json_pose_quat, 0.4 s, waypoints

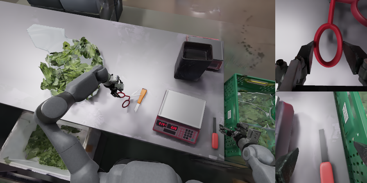R 372 -487 159, 61 -7 -79, -11 -99 0, 88. L 552 221 59, 2 -33 -94, -100 0 -2, 45. Camera 103 37 1076, 43 5 -90, 12 -99 0
{"right": {"position": [0.372, -0.487, 0.159], "rotation": [0.017, 0.943, -0.054, 0.327], "gripper": 0.088}, "left": {"position": [0.552, 0.221, 0.059], "rotation": [0.110, 0.695, -0.699, 0.124], "gripper": 0.045}}

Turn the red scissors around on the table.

{"right": {"rotation": [0.016, 0.943, -0.054, 0.327]}, "left": {"position": [0.484, 0.200, 0.065], "rotation": [0.086, 0.831, -0.530, 0.148], "gripper": 0.000}}
